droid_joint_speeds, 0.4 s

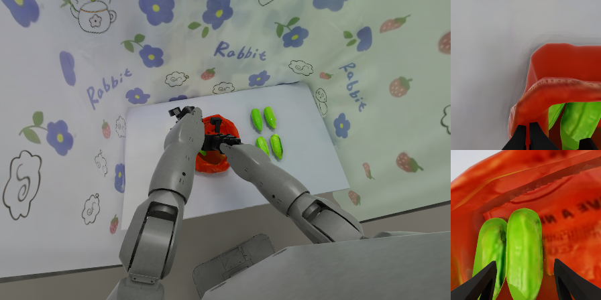R joints -8 -4 15 63 -42 -24 -8, 631 -92 67, 67 27 -69, -12 -88 -46, 54. L joints 33 -4 -39 -43 67 40 -59, 661 -4 112, 25 21 -94, 16 -97 -17, 2. Torso joints -66. Base. Head -26 65. Camera 180 27 954, 38 -18 -91, -43 -90 0

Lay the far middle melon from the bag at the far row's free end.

[-0.02, 0.00, 0.00, -0.03, 0.00, -0.02, 0.00, 0.40, 0.00, 0.00, 0.00, 0.00, 0.00, 0.00, 0.00, 1.00, 0.000, 0.000, 0.000, 0.000, 0.00, 0.00]
